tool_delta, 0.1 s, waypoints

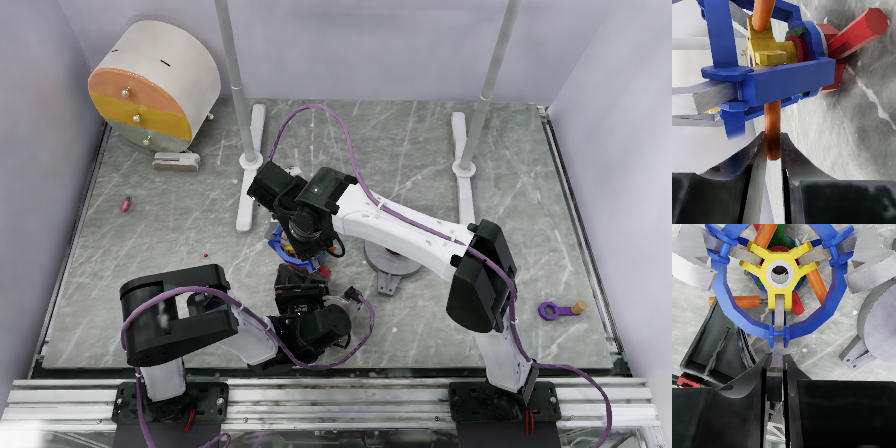R -19 818 424, -11 93 35, 87 -8 49, 9. L -64 892 412, 0 27 96, 15 95 -27, 11. Camera 954, 3 86 51, 100 -4 0

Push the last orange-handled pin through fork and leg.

R505470493512502501491 L529500501497510491489
